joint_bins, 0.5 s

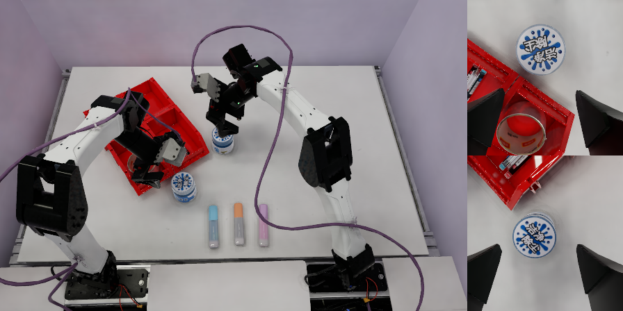R joints 30 132 127 -62 -29 -48, 423 6 125, 7 60 -80, 99 -11 0, 86. L joints -14 97 75 -72 37 95, 271 164 109, -17 -56 -81, -95 31 -1, 86. Camera -180 -4 953, 50 -2 -86, -3 -100 1

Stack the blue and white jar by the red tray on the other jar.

108 73 32 166 120 117 220 128 128 128 128 128 128 255
